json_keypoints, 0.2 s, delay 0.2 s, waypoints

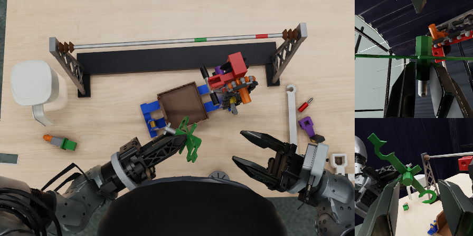R 178 -80 208, 39 88 27, 91 -32 -27, 38. L 194 18 208, 52 -84 16, 45 11 -89, 14. Camera 109 20 821, 18 0 -98, 2 -100 0
{"right": {"points": [131.7, -186.0, 175.9, 151.7, -70.7, 215.6, 204.9, -89.5, 200.1]}, "left": {"points": [131.7, 118.4, 188.7, 201.3, 19.3, 193.2, 186.1, 15.8, 223.1]}}

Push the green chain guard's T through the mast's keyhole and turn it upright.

{"right": {"points": [131.5, -185.9, 176.1, 151.6, -70.6, 215.7, 205.0, -89.5, 199.9]}, "left": {"points": [141.9, 95.8, 193.0, 204.2, -5.6, 211.8, 194.0, -6.7, 229.0]}}
